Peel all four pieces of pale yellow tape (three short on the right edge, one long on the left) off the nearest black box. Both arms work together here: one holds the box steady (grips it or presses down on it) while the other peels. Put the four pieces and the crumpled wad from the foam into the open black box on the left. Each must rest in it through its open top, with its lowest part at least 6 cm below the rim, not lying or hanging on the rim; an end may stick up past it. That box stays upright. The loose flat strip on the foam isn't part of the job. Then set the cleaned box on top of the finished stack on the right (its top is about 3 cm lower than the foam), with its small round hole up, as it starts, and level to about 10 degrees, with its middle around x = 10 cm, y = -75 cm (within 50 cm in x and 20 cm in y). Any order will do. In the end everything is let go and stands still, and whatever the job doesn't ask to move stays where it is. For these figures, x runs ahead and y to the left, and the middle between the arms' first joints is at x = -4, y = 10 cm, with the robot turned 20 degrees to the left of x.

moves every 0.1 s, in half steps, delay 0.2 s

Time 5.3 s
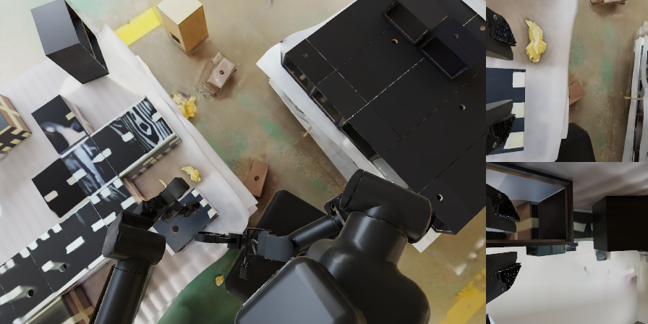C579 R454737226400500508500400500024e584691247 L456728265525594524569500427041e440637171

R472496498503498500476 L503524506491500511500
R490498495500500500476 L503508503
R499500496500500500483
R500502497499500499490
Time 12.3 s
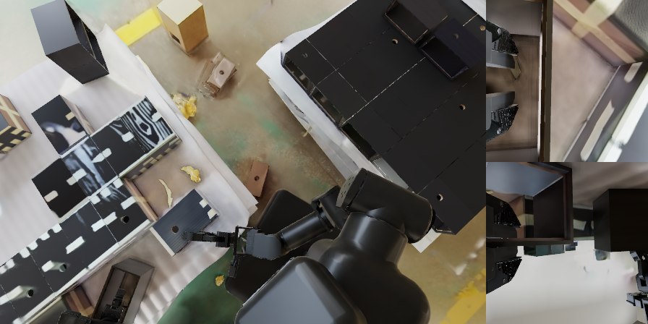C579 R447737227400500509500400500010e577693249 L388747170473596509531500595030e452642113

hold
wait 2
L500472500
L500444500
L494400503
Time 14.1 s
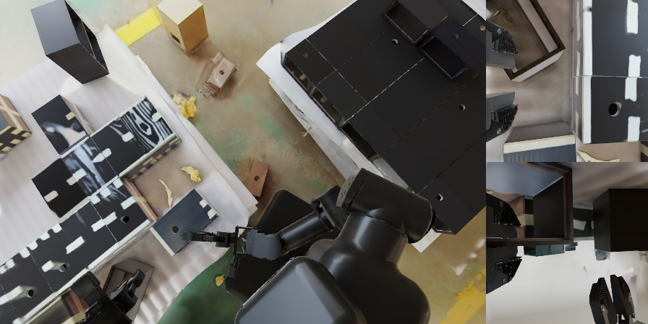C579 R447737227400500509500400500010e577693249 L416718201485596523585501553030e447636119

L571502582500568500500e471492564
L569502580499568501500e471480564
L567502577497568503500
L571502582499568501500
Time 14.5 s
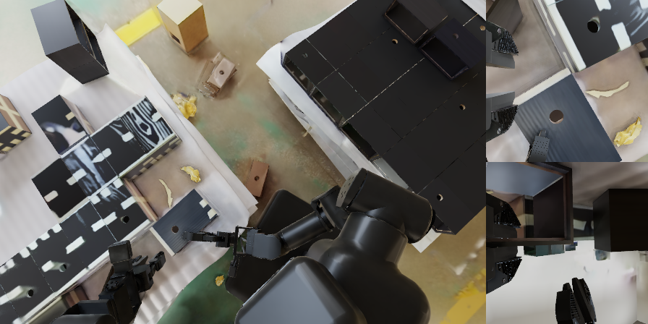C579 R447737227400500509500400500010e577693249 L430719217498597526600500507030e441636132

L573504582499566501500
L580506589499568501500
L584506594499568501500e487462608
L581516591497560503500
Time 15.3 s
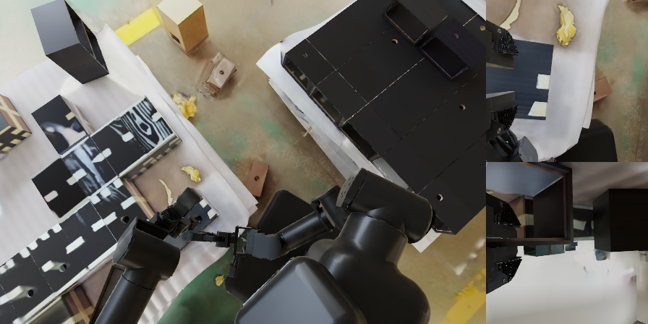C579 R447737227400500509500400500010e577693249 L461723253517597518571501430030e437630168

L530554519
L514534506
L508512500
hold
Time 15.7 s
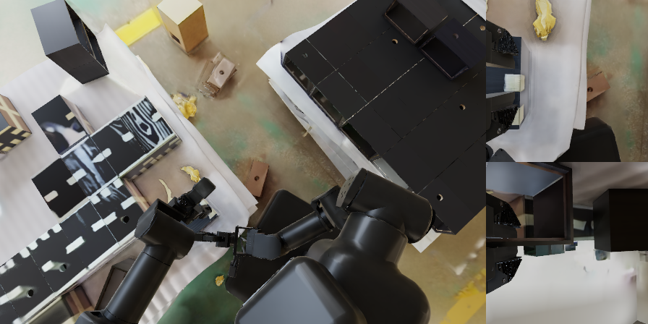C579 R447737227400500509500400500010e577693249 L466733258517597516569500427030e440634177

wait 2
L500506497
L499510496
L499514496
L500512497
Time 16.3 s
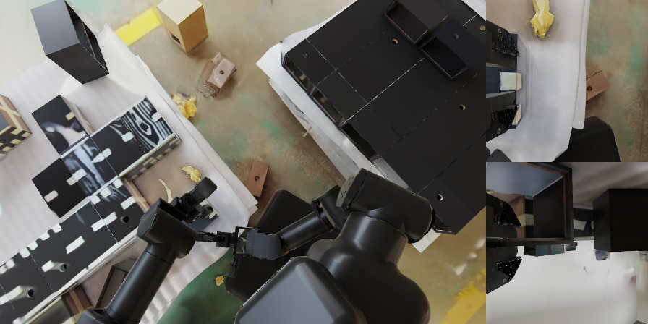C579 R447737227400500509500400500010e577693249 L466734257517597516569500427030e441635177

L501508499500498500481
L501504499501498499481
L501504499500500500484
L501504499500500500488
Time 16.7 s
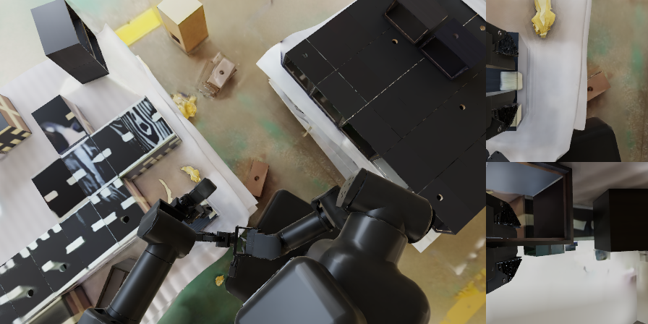C579 R447737227400500509500400500010e577693249 L466735257518597517569500428023e441636177

L501504499500500500488
L501504499500500500488
L501504499
L501504499
L501504499
L501504499
L501504499
L501504499
L501504499
L501504499
L504500502
L507496505
L511484509
L513470512
L512432511
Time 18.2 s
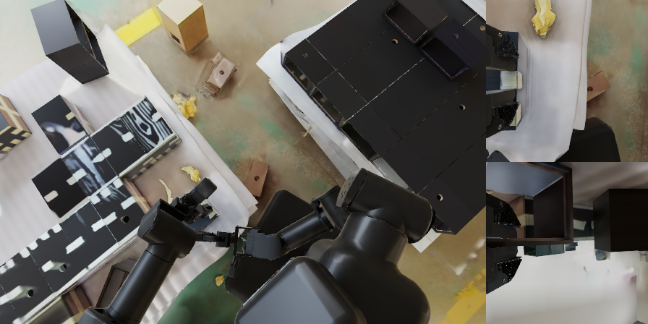C579 R447737227400500509500400500010e577693249 L466734258517597516569500428023e440635177

L507404507
L485402495503494500490
L467420476503490500490
L441452446501470501490
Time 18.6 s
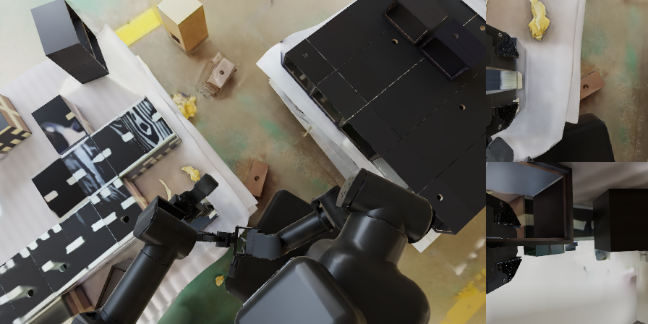C579 R447737227400500509500400500010e577693249 L467719258518597517570500429023e439630175

L425474428501454501490
L418492415501442499490
L420496413503438497490
L425498417503436497490
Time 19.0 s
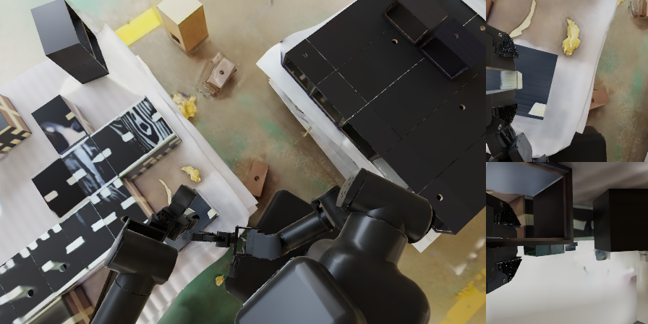C579 R447737227400500509500400500010e577693249 L452712244510597522588502452023e437630161

L429498421503434497490e512528417
L433498426504434496490e511508423
L428496425503434497490
L432498427503434497490
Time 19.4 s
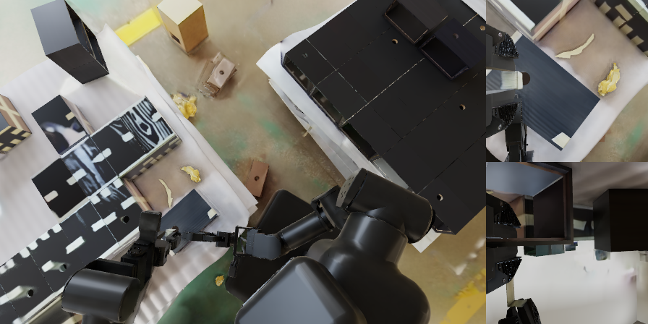C579 R447737227400500509500400500010e577693249 L437712228498597526600503497023e438636143

L433500428503434497490
L430502425501434499490e518476427
L431502423501434499490e522474432
L425502417500434500490
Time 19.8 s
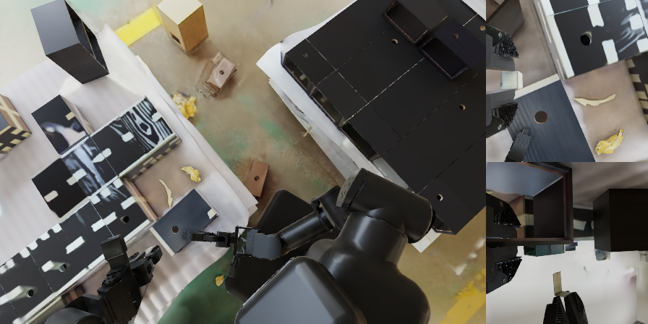C579 R447737227400500509500400500010e577693249 L422712214487596525590501543023e442635128

L425500417501434499490
L423504411501434499490
L415502405501436499490
L423510414501446499490
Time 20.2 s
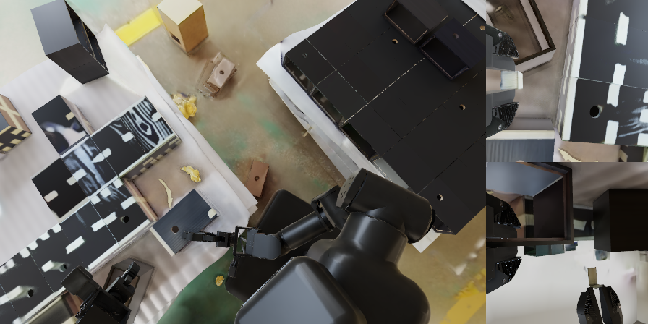C579 R447737227400500509500400500010e577693249 L406711198476596517560501580023e447631116

L432518427501454499490
L455546449500474500490
L469566463500488500490
L491592481
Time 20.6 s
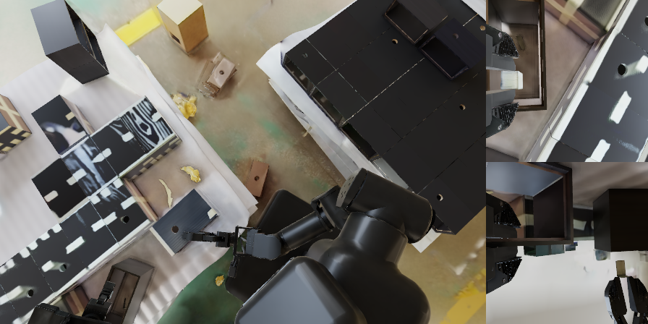C579 R447737227400500509500400500010e577693249 L392715183471595510532500595023e450631112

L500604492
L509612498
L507612496
L509590498
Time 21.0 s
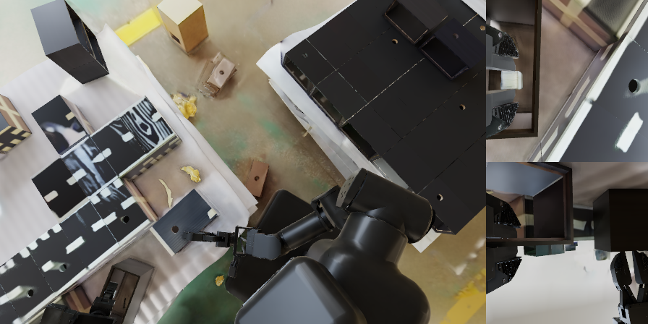C579 R447737227400500509500400500010e577693249 L390734181471595510531499595023e449637114

L509568498
L503534500499500499514
L503514500499500499507
L501502501500500500505
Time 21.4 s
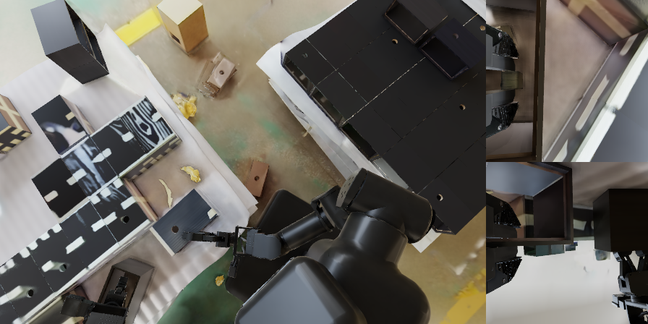C579 R447737227400500509500400500010e577693249 L390748181472596509531500595024e449642118

hold
hold
hold
hold
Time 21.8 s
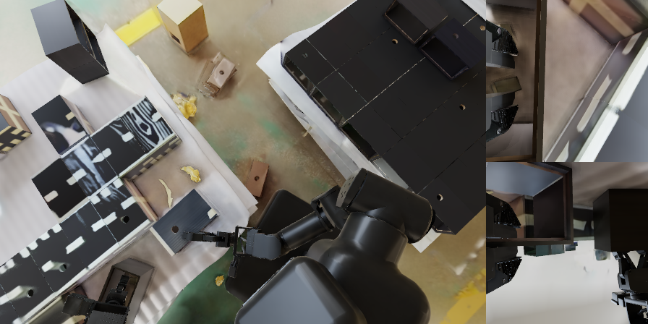C579 R447737227400500509500400500010e577693249 L390748181472596509531500595030e449642118

L501474499
L501446499
L494400503
L493370507
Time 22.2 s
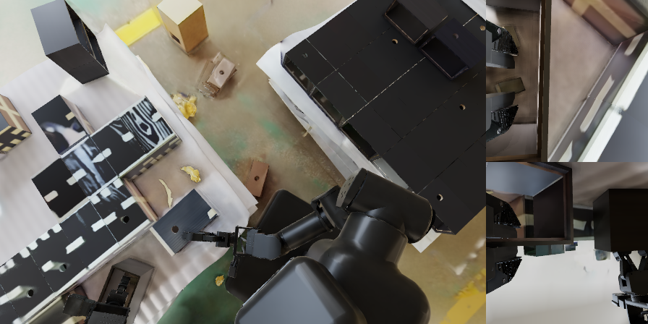C579 R447737227400500509500400500010e577693249 L392744180473596508531501595030e449640117

L499374517
L513394526
L538432539503520500500
L550454549501536501500
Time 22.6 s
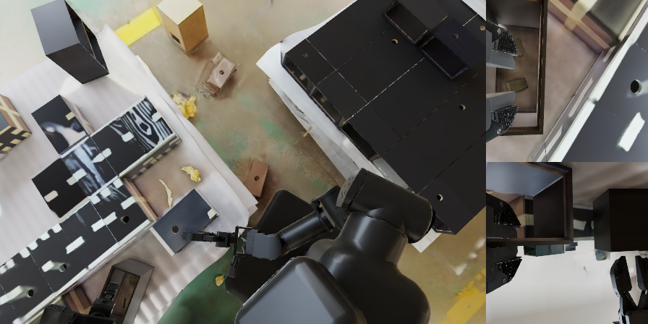C579 R447737227400500509500400500010e577693249 L393722182473596508530501595030e450633112

L573480563499550501500
L586494578500560500500
L590502580499566499500
L584502573497568500500
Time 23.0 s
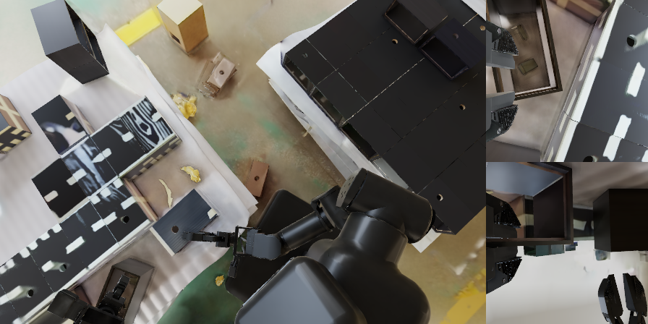C579 R447737227400500509500400500010e577693249 L407717194477596517560501580030e449632114

L578502569500568500500
L576502566500566500500
L574500562499566501500
L574500565499568501500
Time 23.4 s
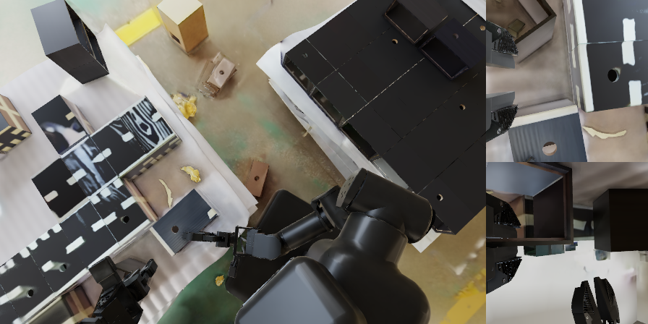C579 R447737227400500509500400500010e577693249 L424718207488596524591501543030e444634122

L573500563499566501500
L573502563499566501500e474482564
L576502564497568500500e474470569
L574502562497568503500
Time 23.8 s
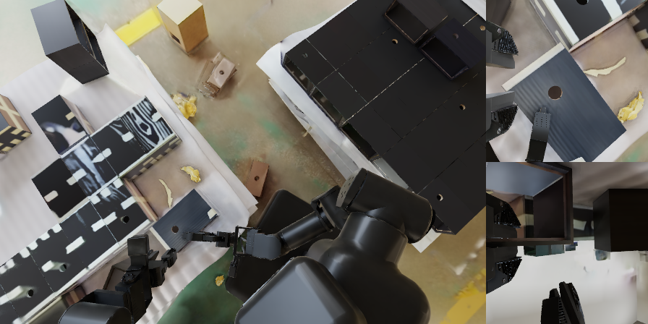C579 R447737227400500509500400500010e577693249 L440719220501596526600500496030e440635134

L581502567499568501500
L590504570499568501500
L588514571497560503500
L590524570497554503500
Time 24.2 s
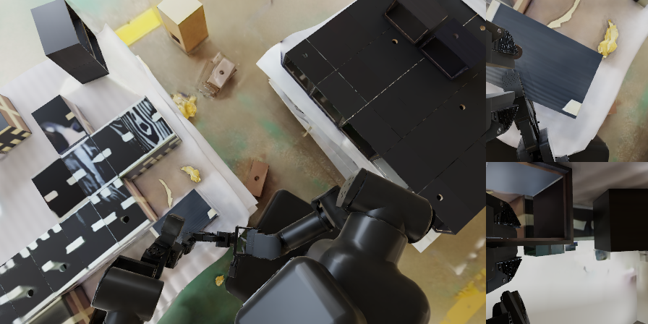C579 R447737227400500509500400500010e577693249 L456720234513597522586500450030e437631150

L572540556499536501500
L556552544500520500500
L535556527499508499500
L529552517
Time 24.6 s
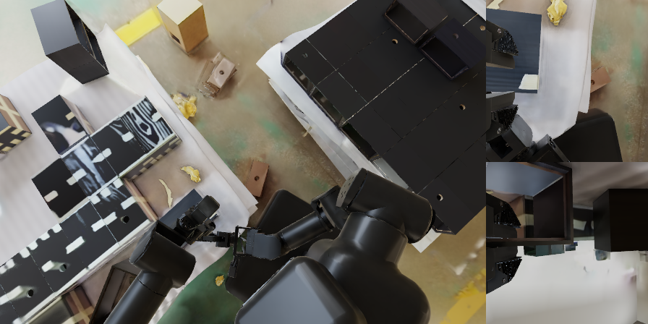C579 R447737227400500509500400500010e577693249 L471727246517597517570501428030e437631167

L511530506
L507512502
hold
hold
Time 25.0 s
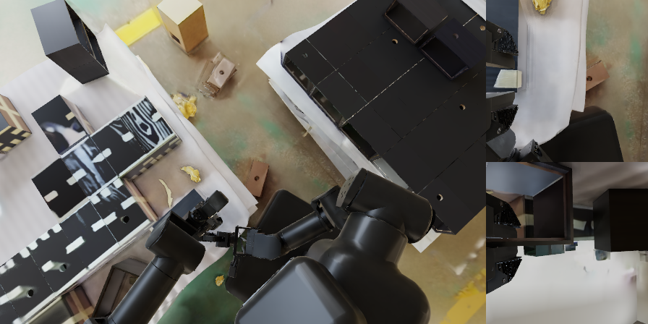C579 R447737227400500509500400500010e577693249 L474733248518597517569500427030e439635172

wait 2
L501506499
L500510497
L500512497
L499512499
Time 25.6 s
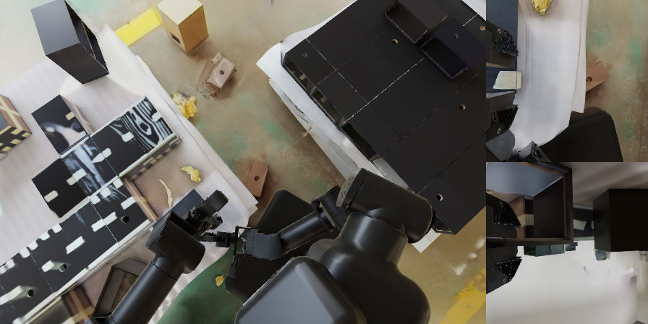C579 R447737227400500509500400500010e577693249 L474734248518597517568500427030e439636172

L500508500499500501481
L500504500499500501481
L500504497500500500484
L499500496500500500488
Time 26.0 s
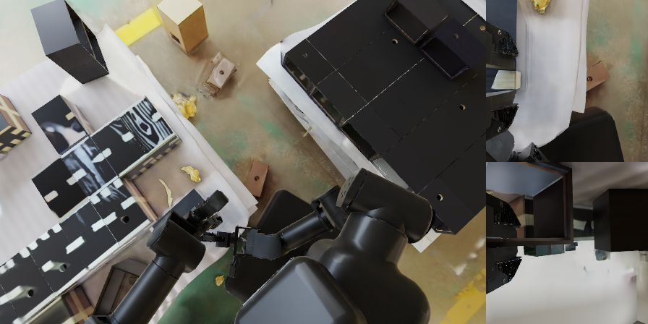C579 R447737227400500509500400500010e577693249 L474735249517597516568500427023e439636172

L499500496500500500488
L499500496499500501488
L499500496
L499500496
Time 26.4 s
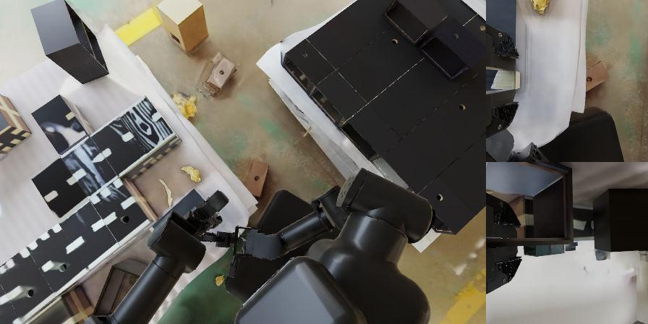C579 R447737227400500509500400500010e577693249 L474735249517597517568501427023e439636172

L499500496
L499500496
L499500496
hold
hold
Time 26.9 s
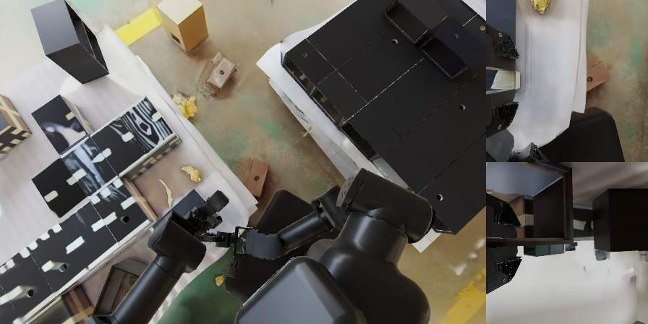C579 R447737227400500508500400500010e577693249 L474735248517597517568500427023e439636173

hold
L501496501
L504492504
R500502503 L508478509
R500502506 L511468512
R500502506 L508432515
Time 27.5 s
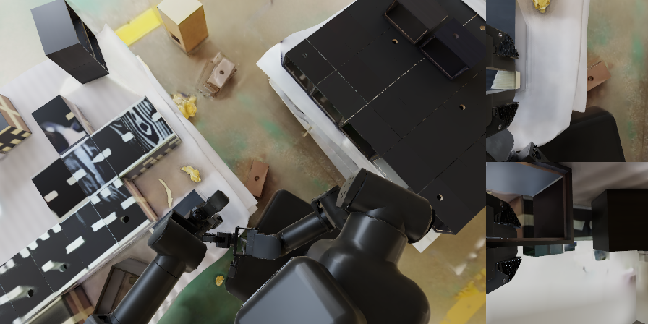C579 R447737227400500508500400500010e577693248 L475733248517597515568499427023e439635173

R500502506 L506402516
R500502506 L483400505506494500490
R500502506 L463418485506488500490
R500502506 L430452455504470502490
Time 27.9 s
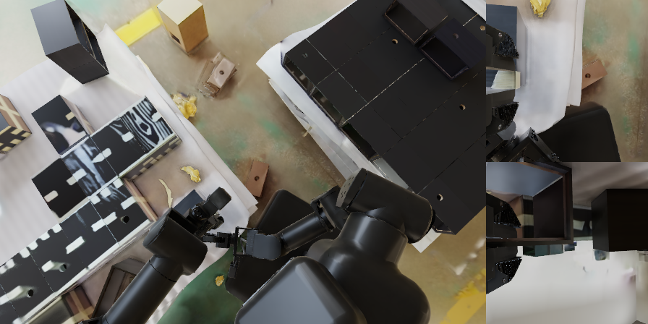C579 R447737227400500508500400500010e577693248 L476718248517597515569499428023e438630171

R500502506 L413474439504456502490
R500502506 L405492424503442500490
R500502506 L406494425504436499490e503510390
R500502506 L409496428504434499490e510498397
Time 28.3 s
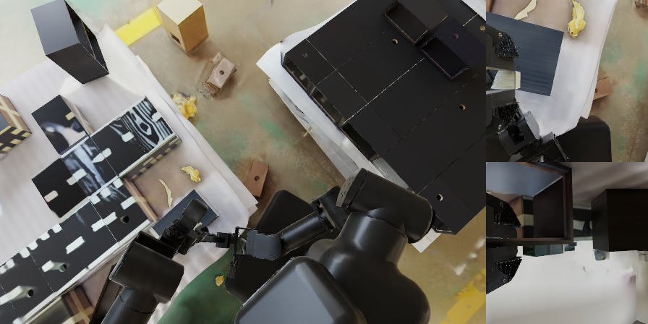C579 R447737227400500508500400500010e577693248 L459712235510597520587501451023e436628155

R500502506 L406494431506432500490
R500502506 L414496434506432500490
R500502506 L417498435503432500490
R500502506 L417498437503434500490e522484429
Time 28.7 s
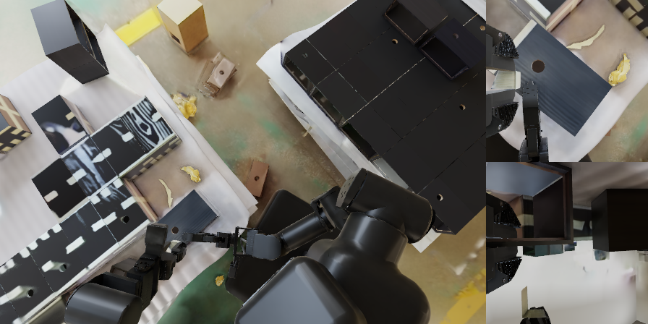C579 R447737227400500508500400500010e577693248 L442712220499597525600502497023e439629135

R500502506 L414498434503432500490e525482429
R500502506 L412500429501432501490
R500500506 L413500430504432502490
R500502506 L412502426503432500490
